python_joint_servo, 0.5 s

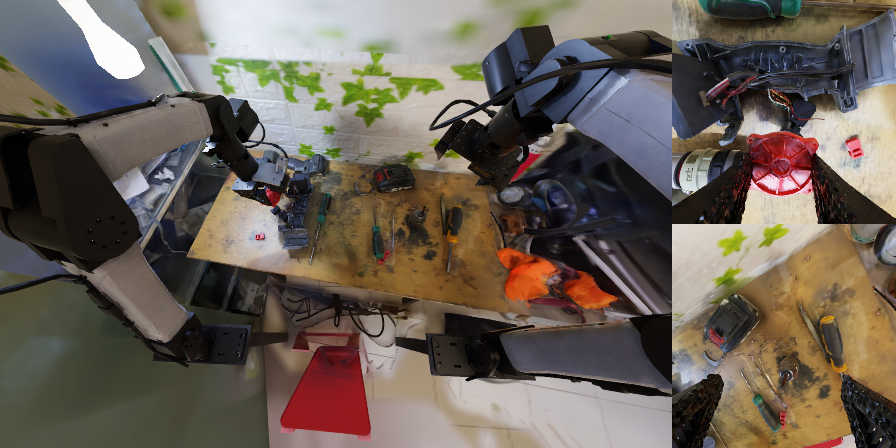R joints 11 93 90 -68 6 47, 358 -257 199, 34 -4 -94, -58 -80 -17, 94. L joints -12 115 92 -69 15 90, 359 194 80, -8 -25 -96, -98 20 3, 46. Camera 34 -15 561, 45 5 -89, 4 -100 -3
right.servo_j([0.191, 1.626, 1.568, -1.179, 0.111, 0.821])
right.gripper.move(0.094)
left.servo_j([-0.201, 2.008, 1.614, -1.196, 0.266, 1.566])
left.gripper.move(0.046)

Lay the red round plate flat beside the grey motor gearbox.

right.servo_j([0.291, 1.812, 1.605, -1.044, 0.183, 1.241])
left.servo_j([0.030, 1.961, 1.578, -1.214, 0.264, 1.662])
left.gripper.move(0.001)
